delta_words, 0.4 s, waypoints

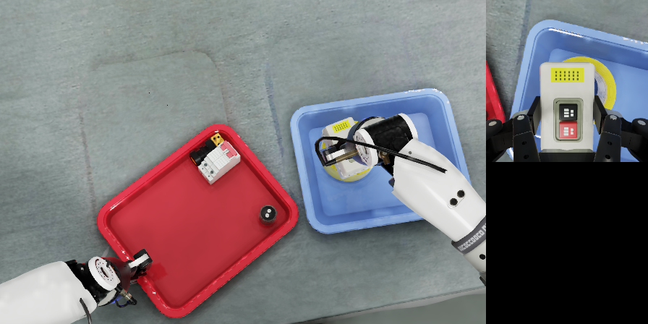R 190 1046 318, -11 96 25, 92 1 38, 59. L -197 1131 95, 21 97 15, 79 -26 56, 18. Camera 1159, 0 96 26, 100 0 0

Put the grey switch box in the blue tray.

R right 121 down 12 away 34 cw 13 close 41 L right 0 tipaway 0 close 18
